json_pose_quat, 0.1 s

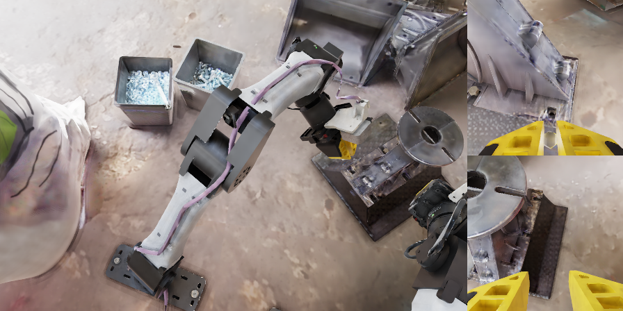R 280 -254 236, 64 -26 -72, -38 -93 0, 29. L 364 -107 118, -32 -80 -51, -93 36 2, 9. Camera 17 30 785, 35 11 -93, 37 -93 3
{"right": {"position": [0.280, -0.254, 0.236], "rotation": [0.073, 0.911, -0.178, 0.365], "gripper": 0.029}, "left": {"position": [0.364, -0.107, 0.118], "rotation": [0.416, 0.494, -0.714, 0.272], "gripper": 0.009}}

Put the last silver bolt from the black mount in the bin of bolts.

{"right": {"rotation": [0.074, 0.911, -0.179, 0.365], "gripper": 0.030}, "left": {"position": [0.370, -0.072, 0.140], "rotation": [0.362, 0.615, -0.654, 0.250], "gripper": 0.000}}
